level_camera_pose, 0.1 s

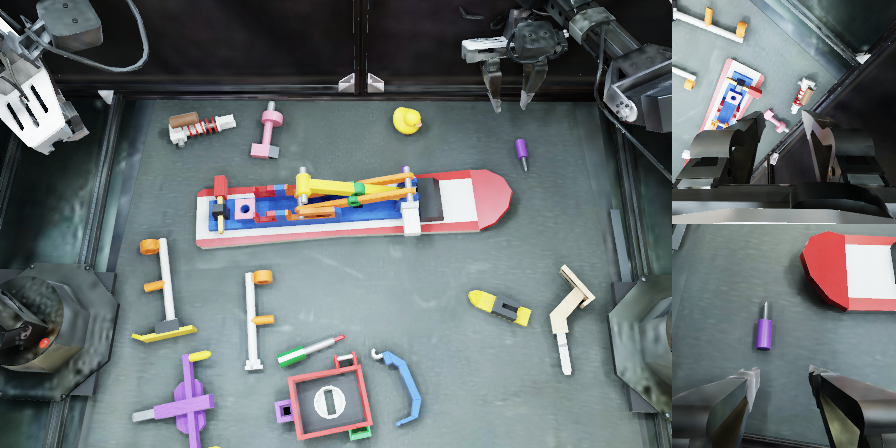R 250 781 490, 8 76 -64, -99 2 -11, 34. L -339 564 347, 12 97 20, -57 -10 82, 35. Camera 849, -4 94 35, 100 4 0
R562695373508576436401502489034 L415641337512597520443490582035

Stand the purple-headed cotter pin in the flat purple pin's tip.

R566696372507572431400501491033 L415641337512597521444490582035
